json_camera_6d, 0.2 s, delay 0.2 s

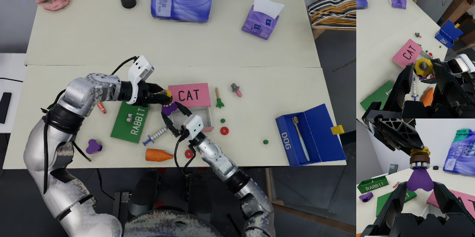R -23 -27 599, -67 -73 15, 73 -62 29, 51. L -41 -69 547, 79 -1 61, 48 62 -62, 40. Camera 691, 3 -27 -96
{"right": {"position": [-0.023, -0.027, 0.599], "rotation": [0.123, -0.304, -0.945, 0.730, -0.617, 0.294], "gripper": 0.051}, "left": {"position": [-0.041, -0.069, 0.547], "rotation": [0.374, -0.787, -0.492, 0.483, 0.618, -0.621], "gripper": 0.040}}

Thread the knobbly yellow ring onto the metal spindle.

{"right": {"position": [-0.023, -0.027, 0.598], "rotation": [0.123, -0.305, -0.944, 0.729, -0.618, 0.295], "gripper": 0.010}, "left": {"position": [-0.039, -0.065, 0.551], "rotation": [0.386, -0.790, -0.475, 0.477, 0.612, -0.630], "gripper": 0.055}}
